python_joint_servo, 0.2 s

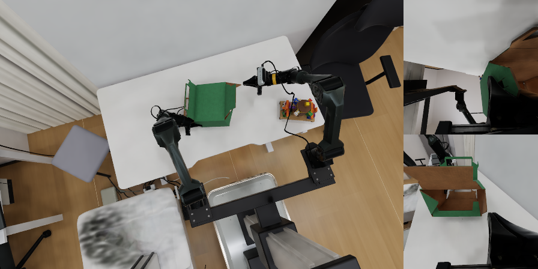R joints 1 135 -74 -88 -57 36, 453 -114 173, 29 84 -46, 95 -33 1, 0. L joints 6 153 -88 -51 69 -26, 340 173 49, -29 -77 -57, 94 -34 -1, 3. Camera 42 257 1255, 20 -6 -98, -29 -96 0
right.servo_j([0.009, 2.351, -1.293, -1.540, -0.987, 0.632])
right.gripper.move(0.000)
left.servo_j([0.100, 2.662, -1.539, -0.897, 1.198, -0.459])
left.gripper.move(0.003)

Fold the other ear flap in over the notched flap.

right.servo_j([0.031, 2.422, -1.405, -1.553, -0.960, 0.699])
left.gripper.move(0.000)
